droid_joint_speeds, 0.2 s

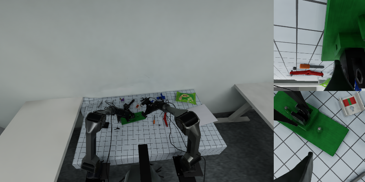R joints 25 112 -68 25 26 -40, 392 -77 138, 33 34 -88, 69 -72 -2, 100. L joints -16 126 -71 -70 38 -60, 395 57 62, 18 -62 -76, 97 22 5, 39. Camera -113 7 984, 66 -1 -75, -5 -100 -3

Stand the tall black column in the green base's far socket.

[0.00, 0.00, 0.00, 0.00, 0.00, 0.00, 0.00, 0.15, -0.29, 0.15, 0.22, 0.14, -0.13, 0.62]
